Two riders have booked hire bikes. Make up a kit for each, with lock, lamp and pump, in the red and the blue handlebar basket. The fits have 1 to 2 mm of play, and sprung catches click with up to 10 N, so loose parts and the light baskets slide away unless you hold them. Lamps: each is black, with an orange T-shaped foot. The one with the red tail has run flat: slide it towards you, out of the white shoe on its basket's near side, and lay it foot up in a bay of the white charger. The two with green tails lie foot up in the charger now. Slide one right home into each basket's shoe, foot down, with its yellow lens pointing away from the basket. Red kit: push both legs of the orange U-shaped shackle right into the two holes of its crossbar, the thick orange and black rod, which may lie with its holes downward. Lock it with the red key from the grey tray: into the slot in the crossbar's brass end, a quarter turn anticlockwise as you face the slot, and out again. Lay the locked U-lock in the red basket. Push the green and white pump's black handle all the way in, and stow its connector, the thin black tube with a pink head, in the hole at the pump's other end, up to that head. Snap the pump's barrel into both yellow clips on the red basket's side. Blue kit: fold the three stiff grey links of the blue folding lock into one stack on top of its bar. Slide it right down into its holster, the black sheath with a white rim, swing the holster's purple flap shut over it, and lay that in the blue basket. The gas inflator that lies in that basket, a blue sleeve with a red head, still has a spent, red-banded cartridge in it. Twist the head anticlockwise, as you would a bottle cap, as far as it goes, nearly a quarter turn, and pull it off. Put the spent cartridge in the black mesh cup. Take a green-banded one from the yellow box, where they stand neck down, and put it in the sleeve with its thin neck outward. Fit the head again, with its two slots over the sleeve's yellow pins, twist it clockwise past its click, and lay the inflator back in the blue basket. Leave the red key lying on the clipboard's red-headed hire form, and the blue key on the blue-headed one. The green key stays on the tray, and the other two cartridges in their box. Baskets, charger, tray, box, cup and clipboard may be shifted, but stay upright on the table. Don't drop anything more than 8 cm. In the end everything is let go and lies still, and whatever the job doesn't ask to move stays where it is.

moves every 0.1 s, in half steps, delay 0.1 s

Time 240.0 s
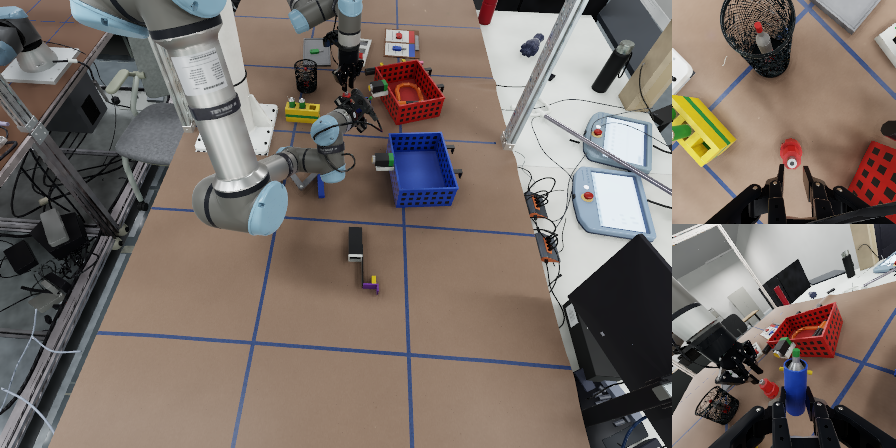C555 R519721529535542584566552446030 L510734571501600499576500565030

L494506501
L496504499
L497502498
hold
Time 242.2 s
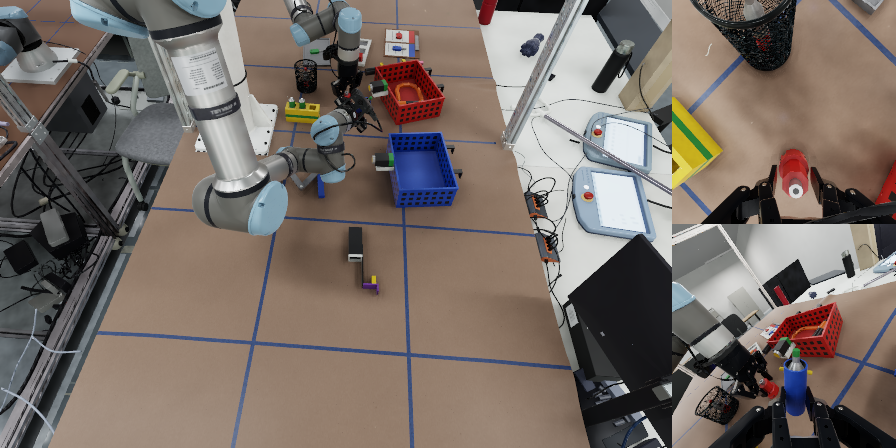C555 R519721529535542584566552446030 L510747571500600500576500565050

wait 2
L500500500500500500460
L500500500500500500460
L500500500500500500460
hold
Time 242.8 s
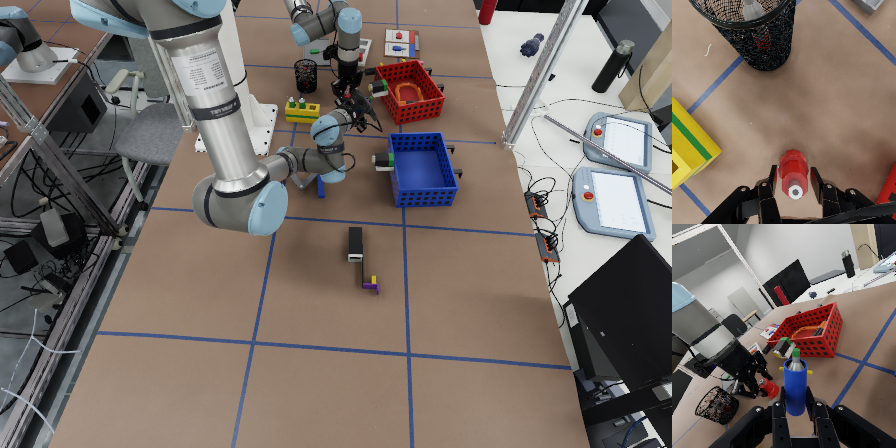C555 R519721529535542584566552446030 L510747571500600500576500565043

L500500500500500500460
L500500500500500500469
L500500500500500500470
L500500500500500500470
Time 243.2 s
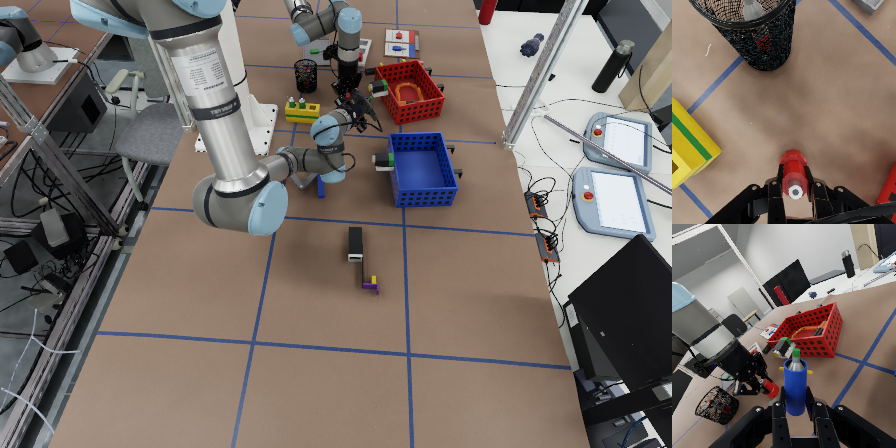C555 R519721529535542584566552446030 L510747571500600500576500565031

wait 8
L500472500
L500446500
R493506528494490488490 L500414497
R488510557488478473490 L501392498
R480518589482464458490 L502358497498504499490
